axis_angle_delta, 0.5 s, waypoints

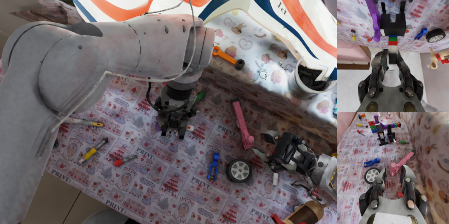R 434 -93 82, 4 90 -43, 100 -6 -1, 38. L 363 122 142, -48 -13 -86, 28 -96 -1, 22. Camera 202 52 1030, 20 11 -97, 46 -89 0

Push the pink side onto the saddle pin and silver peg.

right position: 0.1 1.7 -1.1; rotation: 0.13 -0.69 -0.72 0.7; gripper: 3.8
left position: 0.0 0.0 0.0; gripper: 0.0
